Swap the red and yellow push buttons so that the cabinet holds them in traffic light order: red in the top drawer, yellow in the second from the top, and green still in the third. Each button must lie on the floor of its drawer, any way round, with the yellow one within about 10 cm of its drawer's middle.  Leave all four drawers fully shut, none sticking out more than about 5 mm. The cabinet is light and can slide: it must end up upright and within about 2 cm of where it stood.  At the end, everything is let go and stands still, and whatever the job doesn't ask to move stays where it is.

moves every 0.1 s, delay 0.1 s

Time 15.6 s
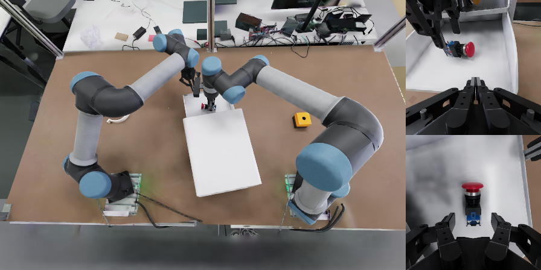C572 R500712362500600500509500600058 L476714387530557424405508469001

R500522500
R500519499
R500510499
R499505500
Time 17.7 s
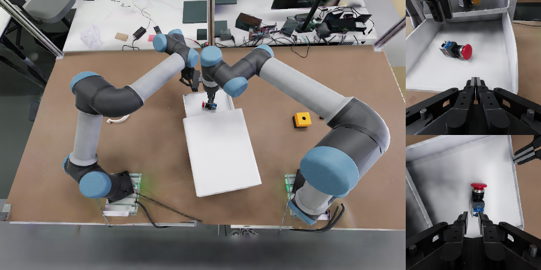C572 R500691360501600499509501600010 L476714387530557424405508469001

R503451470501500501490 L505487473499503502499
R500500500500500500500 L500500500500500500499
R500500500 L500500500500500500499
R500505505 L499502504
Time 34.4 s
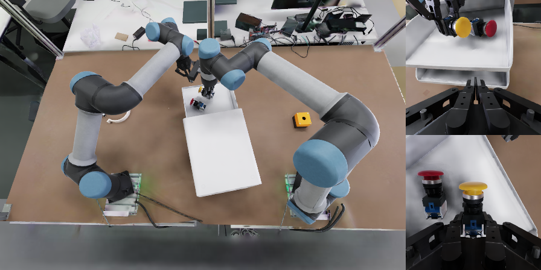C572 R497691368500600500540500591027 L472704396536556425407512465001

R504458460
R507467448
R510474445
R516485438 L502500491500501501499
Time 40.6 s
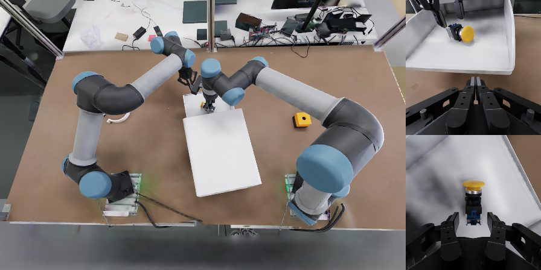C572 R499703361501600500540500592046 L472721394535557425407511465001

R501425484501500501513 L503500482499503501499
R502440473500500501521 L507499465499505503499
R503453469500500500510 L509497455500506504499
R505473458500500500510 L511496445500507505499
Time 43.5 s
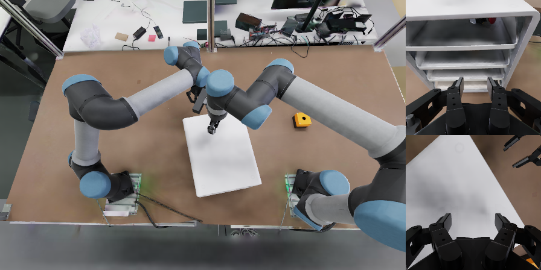C572 R505677321500600500540500592070 L489703359516558420402501481051

L504491514500499500534
L501498507500500500521
L499503501500500500509
L499501501
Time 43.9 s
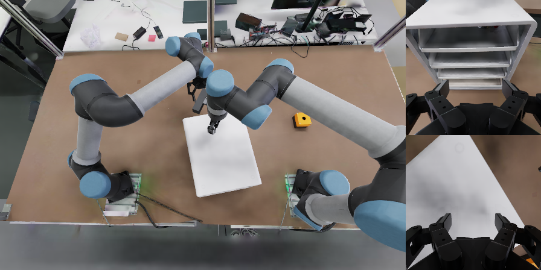C572 R505677321500600500540500592070 L490700362516558420402501480085

L499502501
hold
hold
hold
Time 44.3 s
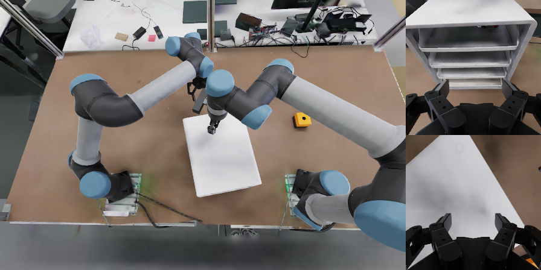C572 R505677321500600500540500592070 L490701363517558420402501480085

hold
hold
hold
hold
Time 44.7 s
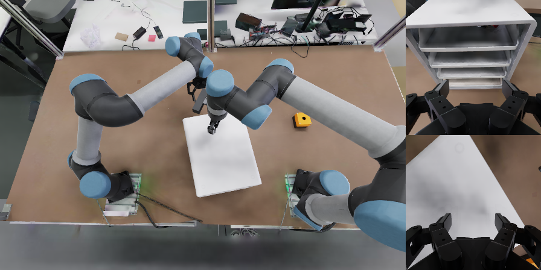C572 R505677321500600500540500592070 L490701363517558420402501480085

hold
hold
hold
hold
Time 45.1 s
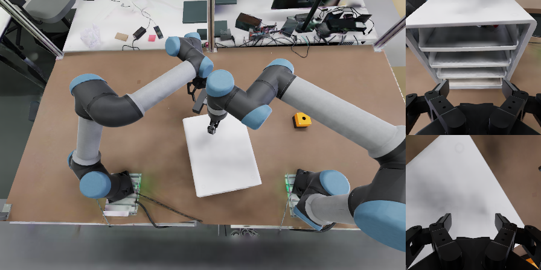C572 R505677321500600500540500592070 L490701363517558420402501480085

hold
hold
hold
hold
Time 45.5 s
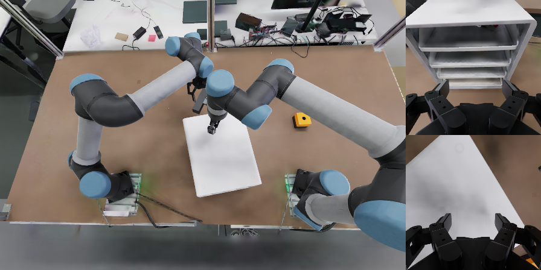C572 R505677321500600500540500592070 L490701363517558420402501480085

done
